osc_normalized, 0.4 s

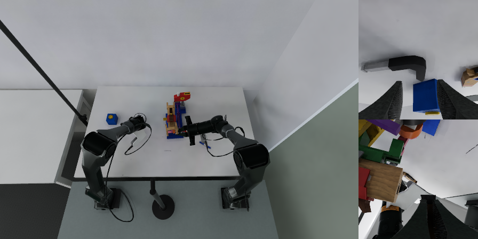R 286 -43 136, 8 81 -58, -91 -18 -38, 10. L 374 248 50, 39 48 -79, -79 62 -2, 39. Camera -120 -36 980, 50 -1 -87, 0 -100 1

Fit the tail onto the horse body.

[0.005, -0.003, -0.012, 0.005, 0.169, -0.137, 1.00, 0.000, -0.004, -0.004, -0.002, 0.001, 0.004, 0.18]
